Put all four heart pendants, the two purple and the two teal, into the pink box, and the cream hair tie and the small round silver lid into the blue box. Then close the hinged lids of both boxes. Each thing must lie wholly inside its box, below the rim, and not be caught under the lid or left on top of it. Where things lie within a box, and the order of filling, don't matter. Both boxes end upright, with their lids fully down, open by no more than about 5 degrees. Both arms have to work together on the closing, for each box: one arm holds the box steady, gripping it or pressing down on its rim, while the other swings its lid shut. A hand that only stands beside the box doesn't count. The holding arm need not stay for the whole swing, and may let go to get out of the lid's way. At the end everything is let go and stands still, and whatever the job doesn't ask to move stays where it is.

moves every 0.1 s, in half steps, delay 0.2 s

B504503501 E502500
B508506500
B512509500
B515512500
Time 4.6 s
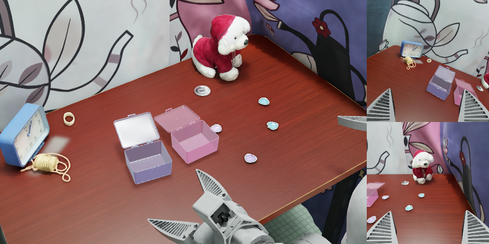C542 R598717495447540575582501558119e675669352 L493711423446535577570467564119e600671299 E500542

B516513500
B517514500
B517514500
B517514500
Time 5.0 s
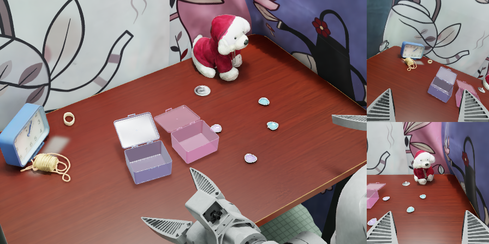C542 R594717496447540575582501558119e672669353 L489711425446535577570467564119e597671300 E500542

B517514500
B517513500
B517513500
B517513500
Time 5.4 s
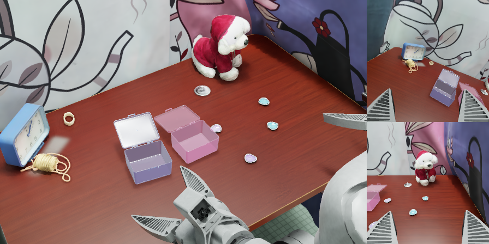C542 R590717497447540575582501558119e667669354 L485711426446535577570467564119e592671301 E500542

B517514500
B517514500
B517514500
B517514500
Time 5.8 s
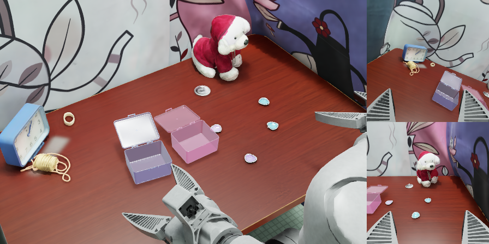C542 R585717498447540575582501558119e663669356 L480711427446535577570467564119e587671303 E500542

B517514500
B517514500
B517514500
B517514500
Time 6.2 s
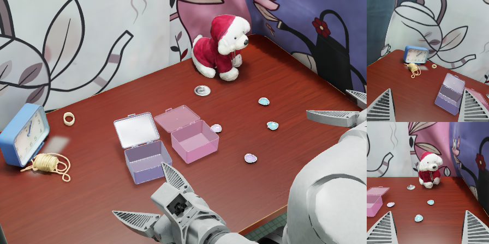C542 R580717500447540575582501558119e658669357 L475711428446535577570467564119e583671304 E500542

B517513500
B517513500
B517513500
B517514500
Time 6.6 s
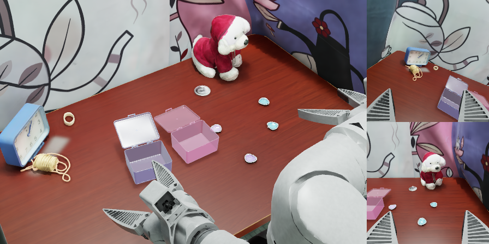C542 R576717501447540575582501558119e653669358 L471711430446535577570467564119e578671305 E500542

B517514500
B517514500
B517514500
B517514500
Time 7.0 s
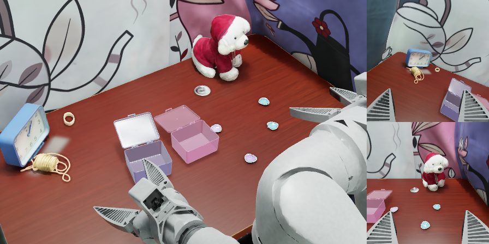C542 R571717502447540575582501558119e649669360 L466711431446535577570467564119e573671306 E500542

B517514500
B517514500
B517514500
B513510500
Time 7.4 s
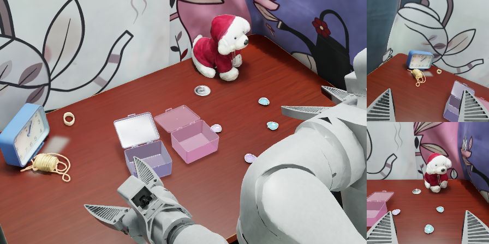C542 R566717503447540575582501558119e644669361 L461711432446535577570467564119e569671308 E500542

B510507500
B506504500
hold
hold
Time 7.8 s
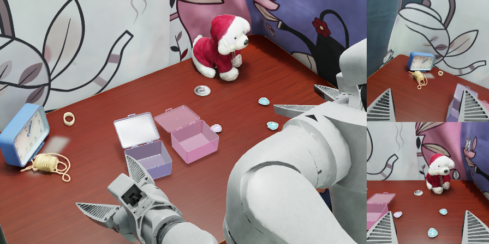C542 R563717505447540575582501558119e640669362 L458711433446535577570467564119e565671309 E500542

hold
hold
R484510516498500499460
R465520532497502498460
R450522546497502498460
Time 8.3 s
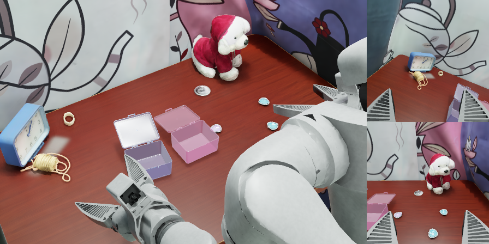C542 R562718505447540574582501558110e639671363 L457711434446535577570467564119e565671309 E500542

R447520551498500496470
R448518549498500496478
R448518549498500496500
R447520551497502498500
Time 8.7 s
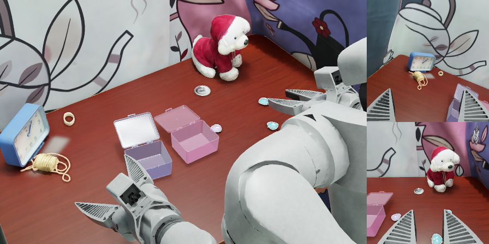C542 R552724514449545573582501557043e632689376 L457711434446535577570467564119e565671309 E500542

R446520552497502498500
R447520554498502496500
R449520552498502496500
R447520551497502498500
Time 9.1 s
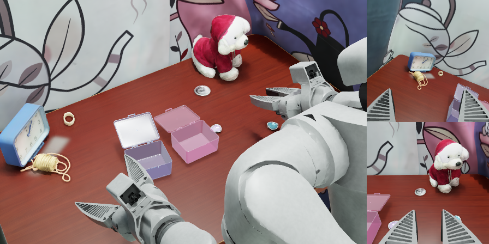C542 R542730523451549572583501556044e622702390 L457711434446535577570467564119e565671309 E500542

R447520551497502498500
R447520551497500498500
R450520550498500496500
R451520549498502496500
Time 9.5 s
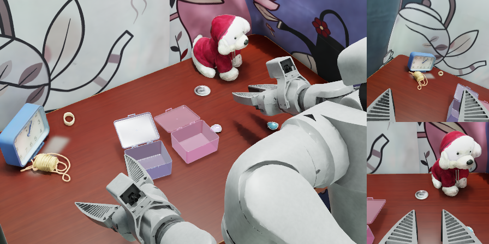C542 R534735531453552571583500555044e612709401 L457711434446535577570467564119e565671309 E500542

R454520544497502498500
R460516536497502498500
R469512530
R479506519
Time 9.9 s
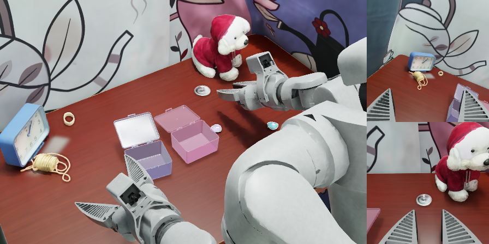C542 R524740541455555570584500554044e602711412 L457711434446535577570467564119e565671309 E500542

R484504516498500499500
R484504516
R485504514
R489506512
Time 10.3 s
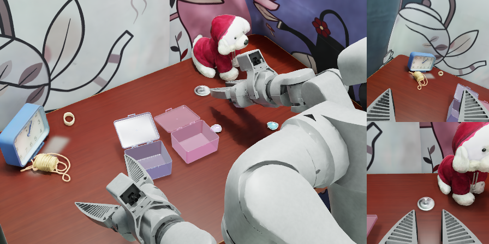C542 R520742544455556569584500554044e598712416 L457711434446535577570467564119e565671309 E500542

R490502510
R493502510500502497500
R491502509
R490502507
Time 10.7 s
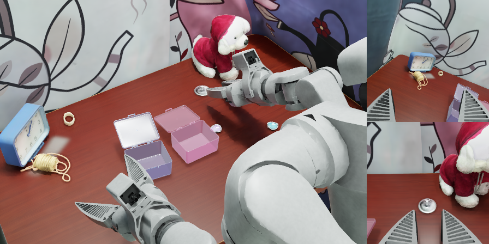C542 R519743546456557569584500554044e596712418 L457711434446535577570467564119e565671309 E500542

R493502507
R495500507
R498498503
hold
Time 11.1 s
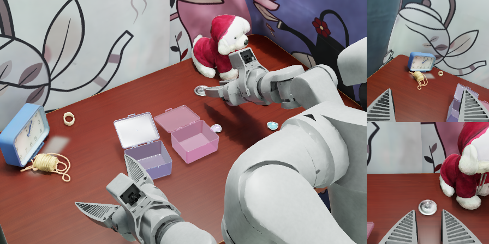C542 R517744547456558569584499554044e594711420 L457711434446535577570467564119e565671309 E500542

hold
R489504519498500499484
R479510534497500498484
R482506529498500499492
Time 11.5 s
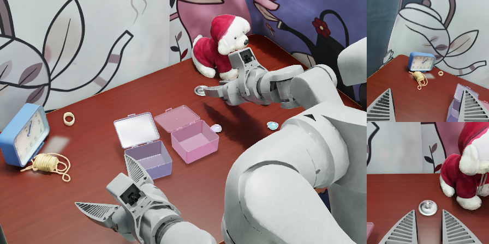C542 R516744547456558569584499554039e593711421 L457711434446535577570467564119e565671309 E500542

R485506524
R485510524498500499500
R487510525
R491504516
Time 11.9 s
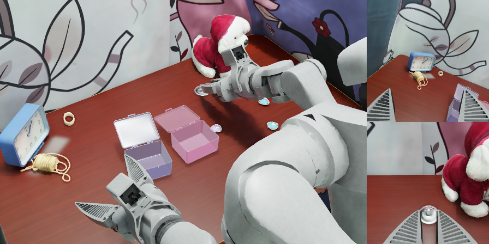C542 R513746552457559568584499554026e590711426 L457711434446535577570467564119e565671309 E500542

R495506511
R495508511
R496510509
R498504506
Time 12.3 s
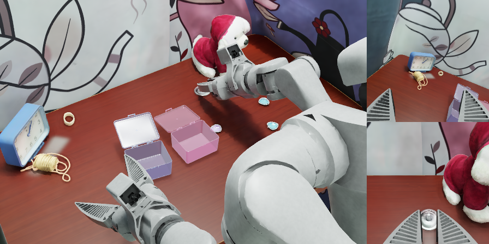C542 R511747555457560568584499554026e588710429 L457711434446535577570467564119e565671309 E500542

R498504506
R497506508
R497508508
R498508506
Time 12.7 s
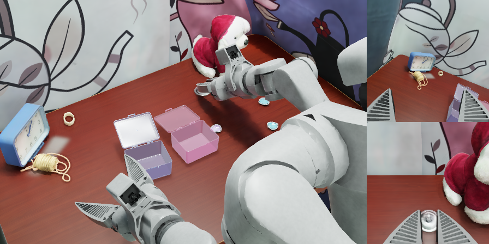C542 R511749556457560568584499554026e587710429 L457711434446535577570467564119e565671309 E500542

R499506504
Re507502510
Re506502509
hold
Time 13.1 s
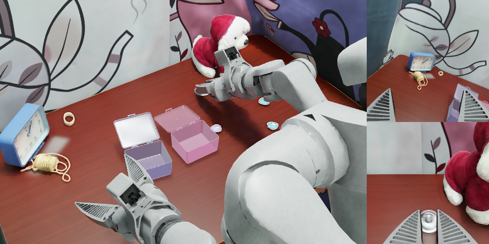C542 R510750557457560568584499554026e587710430 L457711434446535577570467564119e565671309 E500542

hold
hold
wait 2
R500500500497500500473
R498500499497500500473
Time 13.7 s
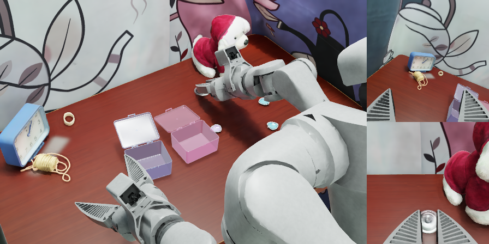C542 R510750557457560568584499554026e588710430 L457711434446535577570467564119e565671309 E500542

R500500500500500500492
hold
hold
R500504497
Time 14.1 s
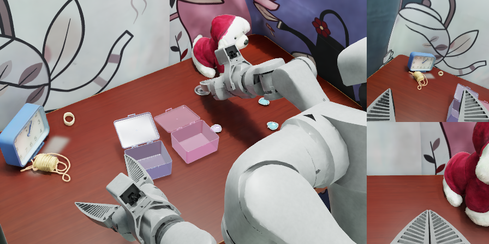C542 R510750558457560568584499554000e588710431 L457711434446535577570467564119e565671309 E500542

R497480493503500502500
R494454488507500505500
R484450467508498506500
R477460449510496507500
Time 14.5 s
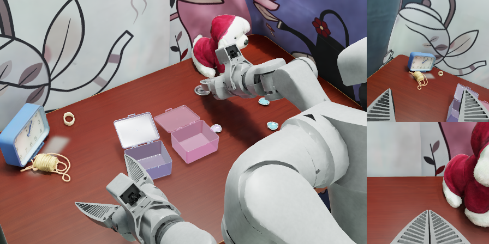C542 R509745557456557569584499554000e589711428 L457711434446535577570467564119e565671309 E500542

R480470449508496506500
R481472447509496504500
R476470444511496505500
R474472440510494507500
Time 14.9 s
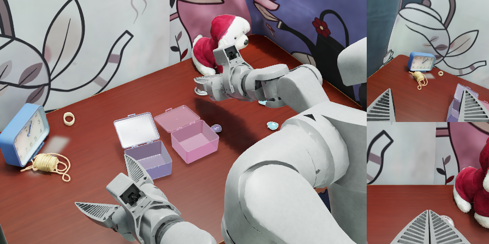C542 R505739548452552570582500557000e591711422 L457711434446535577570467564119e565671309 E500542

R488486465505498503500
R489490463504498501500
R478484448506496502500e524498473
R472484436505494503500
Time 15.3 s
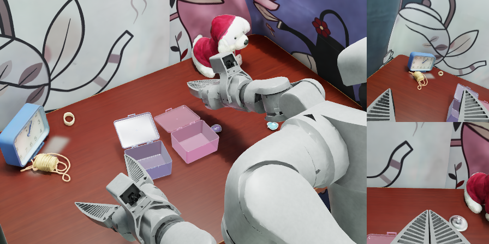C542 R500734538448547571581500559000e595711413 L457711434446535577570467564119e565671309 E500542

R483492461
R483498461500496500500
R476496447
R473498434500496497500
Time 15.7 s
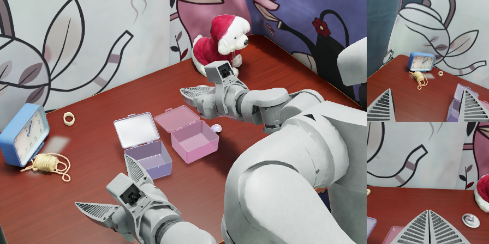C542 R495732526444545570578500562000e599710408 L457711434446535577570467564119e565671309 E500542

R485498462
R485500462498496499500
R476498447500496500500
R472500436501494498500
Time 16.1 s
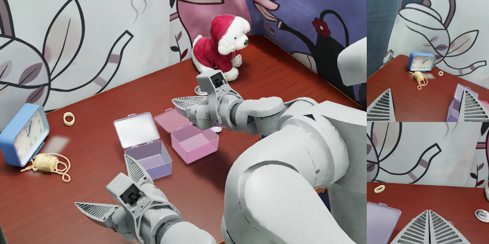C542 R490732517443546568577500564000e600709404 L457711434446535577570467564119e565671309 E500542

R485500462
R485502462498498496500
R490502476e504502505 Le500500500
R484502464497496498500e504502505
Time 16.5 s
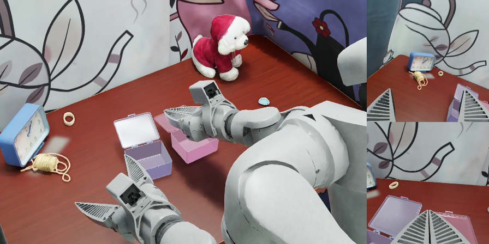C542 R485732507441546566574499567000e601708401 L457711434446535577570467564119e565671309 E500542

R487498476e506504509 Le500500500
R479498461498496499500
R484498474
R491498489e500502507 Le500500500
